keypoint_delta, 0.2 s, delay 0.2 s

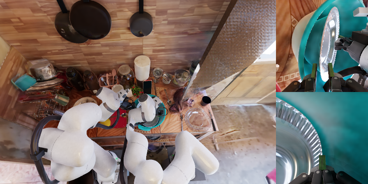R 145 1151 421, 39 92 -3, 92 -39 -7, 0. L -50 1038 433, 62 78 -4, 78 -62 -5, 25. Camera 1210, -2 87 49, 100 2 0

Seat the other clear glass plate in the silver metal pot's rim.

R500500500500500500500500500 L513514499500501500491505501
